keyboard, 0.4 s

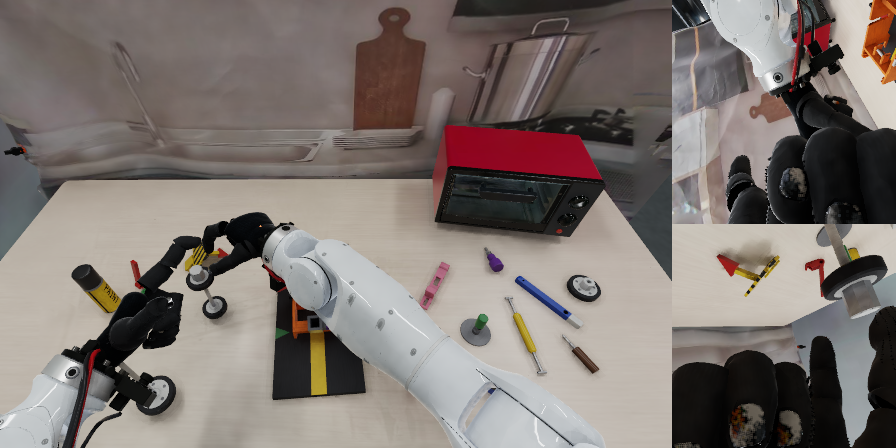R -233 523 402, -81 48 -32, 37 0 -93, 35, tips -12 -134 194, -4 -181 192, -4 -127 90, 6 -125 86, 10 -127 69. L -183 409 258, 97 -22 11, -6 24 97, 91, tips -76 100 183, -70 219 183, -11 134 94, -1 132 79, 10 126 67. Camera 699, -1 73 68, 100 2 0

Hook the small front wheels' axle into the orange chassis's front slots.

R> a7 f6 l1 x1
